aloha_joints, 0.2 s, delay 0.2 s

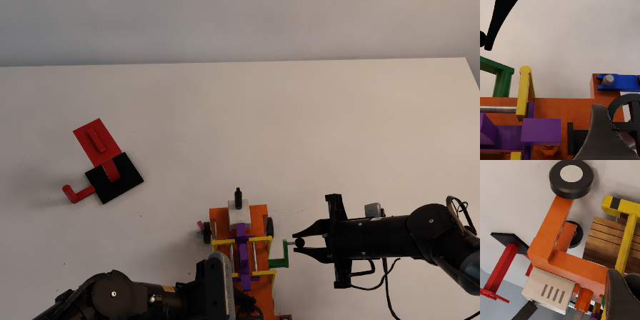R joints 14 85 -45 66 45 45, 286 -87 123, 24 69 -68, -93 -3 -36, 16. L joints -41 72 -40 -61 40 91, 158 10 166, 4 -77 -63, -100 -6 0, 39. Camera 15 26 813, 54 -2 -84, -3 -100 0
[-0.723, 1.250, -0.696, -1.067, 0.701, 1.584, 0.39, 0.241, 1.479, -0.782, 1.160, 0.791, 0.793, 0.16]

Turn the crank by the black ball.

[-0.723, 1.250, -0.696, -1.067, 0.701, 1.584, 0.00, 0.248, 1.412, -0.747, 1.145, 0.813, 0.806, 0.00]
